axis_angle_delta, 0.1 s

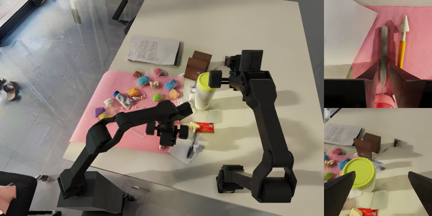R 357 -317 283, 76 -2 -65, -3 -100 1, 86. L 223 -76 14, 0 0 -100, 15 99 0, 15. Camera -125 -46 856, 51 -1 -86, -2 -100 0

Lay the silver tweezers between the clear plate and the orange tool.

right position: 0.0 0.0 0.0
left position: 0.1 0.0 0.0; rotation: 0.03 0.02 -1.00 0.4; gripper: 0.9
